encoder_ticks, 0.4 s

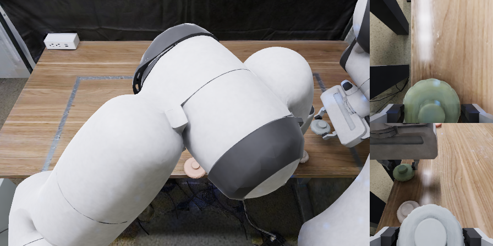R joints 7 23 -36 -134 52 119 -114, 411 -397 105, 0 57 -82, 100 0 0, 62. L joints -70 38 13 -119 -15 154 -90, 325 -221 31, 2 3 -100, 100 -1 2, 58. Camera -98 54 781, 62 -1 -79, -2 -100 0
2128,2305,1641,521,2634,3408,755,62,1256,2478,2194,695,1880,3803,1020,58

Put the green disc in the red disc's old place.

2128,2305,1641,521,2634,3408,755,20,1276,2476,2173,691,1868,3818,1029,58
